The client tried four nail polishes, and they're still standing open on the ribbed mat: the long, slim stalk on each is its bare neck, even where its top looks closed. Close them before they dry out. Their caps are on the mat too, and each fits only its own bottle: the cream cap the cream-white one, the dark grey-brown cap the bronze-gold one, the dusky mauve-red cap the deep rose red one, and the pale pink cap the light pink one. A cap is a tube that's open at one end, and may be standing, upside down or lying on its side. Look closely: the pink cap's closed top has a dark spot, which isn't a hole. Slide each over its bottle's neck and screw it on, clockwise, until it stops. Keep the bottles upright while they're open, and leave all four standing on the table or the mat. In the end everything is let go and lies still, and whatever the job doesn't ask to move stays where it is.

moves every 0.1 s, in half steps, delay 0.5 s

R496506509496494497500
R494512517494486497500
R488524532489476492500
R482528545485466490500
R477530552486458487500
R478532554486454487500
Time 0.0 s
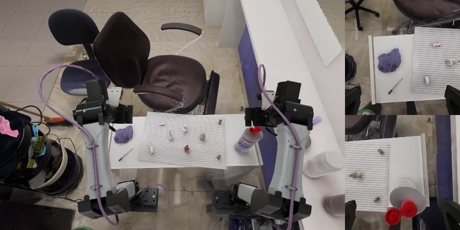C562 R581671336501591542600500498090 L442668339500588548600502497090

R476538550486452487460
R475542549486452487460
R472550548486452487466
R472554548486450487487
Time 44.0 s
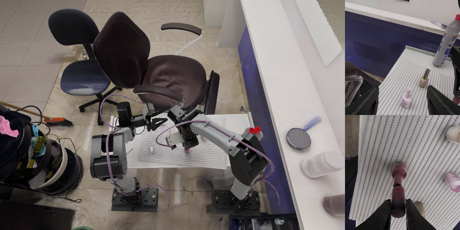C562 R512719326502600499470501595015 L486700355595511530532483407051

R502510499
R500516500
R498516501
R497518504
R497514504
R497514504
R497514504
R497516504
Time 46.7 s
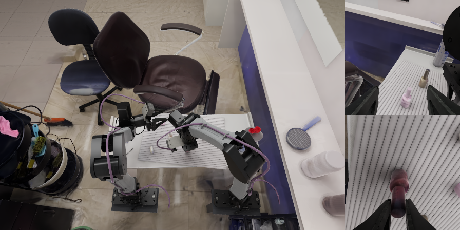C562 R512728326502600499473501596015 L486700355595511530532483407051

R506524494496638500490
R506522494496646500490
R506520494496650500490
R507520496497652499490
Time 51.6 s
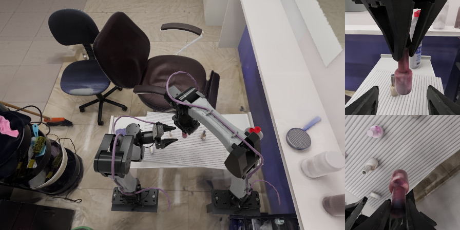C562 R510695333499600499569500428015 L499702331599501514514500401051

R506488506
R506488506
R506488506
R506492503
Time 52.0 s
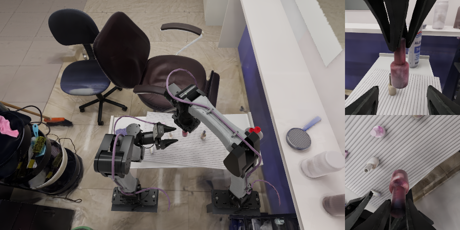C562 R510694333499600499571500430015 L499703331599501514514499401051

R504496503
R504496503
R502498503
hold
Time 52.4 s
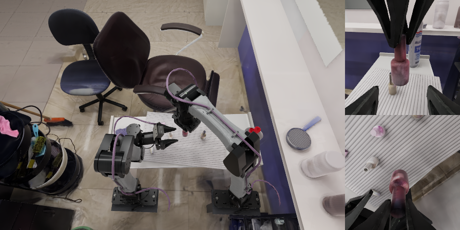C562 R510693333499600499572500431015 L499703331599501515515499401051

hold
hold
hold
L519500505
L533500509
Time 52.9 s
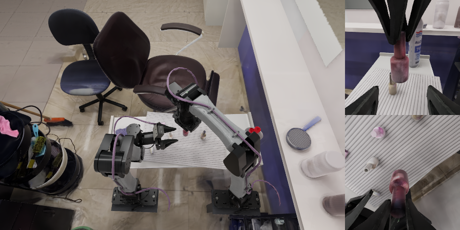C562 R511692334499600499572500431015 L499703331599501515515499401051

L536498512
L531492519
L525490520503494498500
L524492519503494498500
L520492516
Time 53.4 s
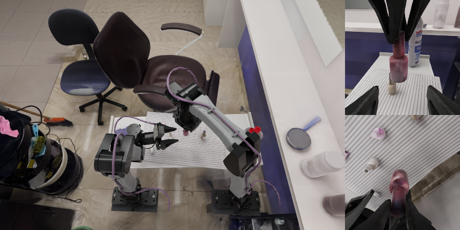C562 R511692334500600499572500431015 L502704330599502513513498401051

L519490517
L518488515
L518488515
L514488513
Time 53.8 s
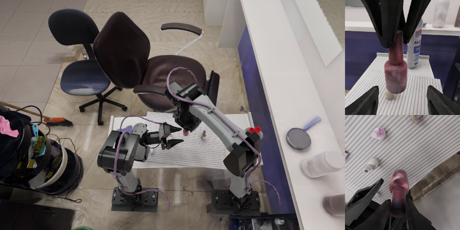C562 R511692334500600499572500431015 L507705331599502513514498401051

L510490513
L503490510
L502490508
L502490508
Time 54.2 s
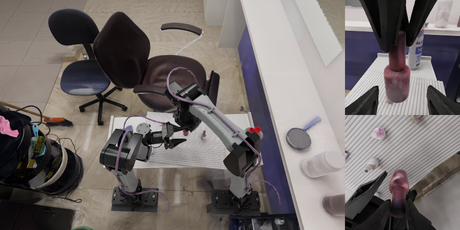C562 R511692334500600499572500431015 L510705332599502514514498401051

L502490508502500499460
L501490506502500499460
L501494502502500499467
L500494500502502499475
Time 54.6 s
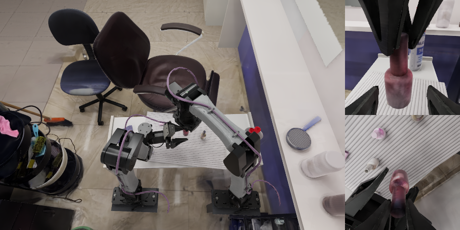C562 R511692334500600499572500431015 L510705333599502515515498401051

L500494500502502499475
L500496500502502499475
R499500498498514501490 L500496500
R499500498498526501490 L500496500
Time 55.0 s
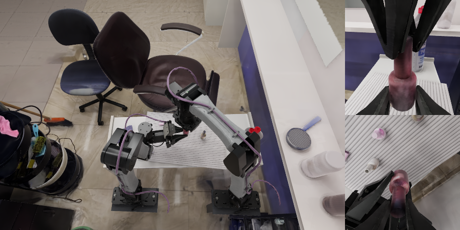C562 R511692334499600500572500431015 L511704334599502516516499401026

R499500498498538501490 L500496500
R498502497498546501490
R498502497498550501490
R498502497498552501490
R500500500500500500490 L500500500500500500490
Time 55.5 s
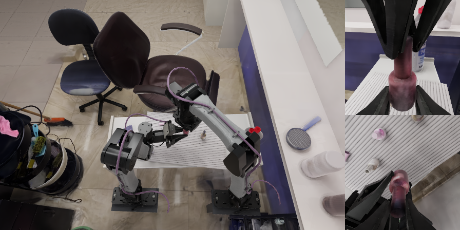C562 R511692334499600500571500429015 L511704334599502516516499401026

R500500500500500500490 L500500500500500500490
hold
hold
hold
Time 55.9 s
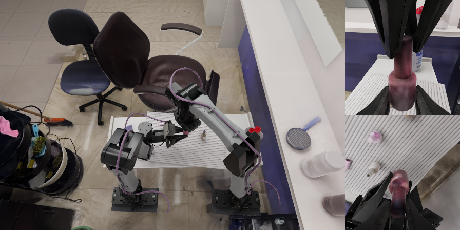C562 R511692333500600499559499419015 L511704333599502513513498401026

L500500500500500500527
L500500500500500500527
L500500500500500500523
L499504498
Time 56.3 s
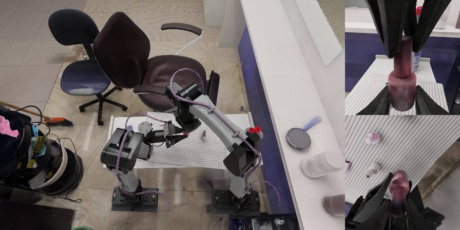C562 R511692333500600498557499418015 L511704333599502512512498401026

L499506498
L499506498
L484506495
L469506494
L453508494491496505500
